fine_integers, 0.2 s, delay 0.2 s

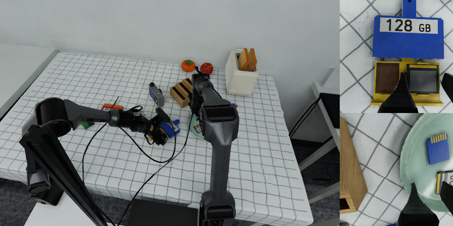R 416 -214 45, 1 -4 -100, -83 -56 2, 37. L 290 -63 20, 31 -32 -90, -69 -72 1, 54. Camera -158 -172 766, 61 9 -78, 16 -99 1
41575,-21406,4527,27431,-14554,404,3748,29028,-6303,2048,26850,-10784,6169,5368

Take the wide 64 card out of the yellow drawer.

41575,-21406,4526,27431,-14554,405,3836,29054,-6332,2033,26832,-10787,6222,5019
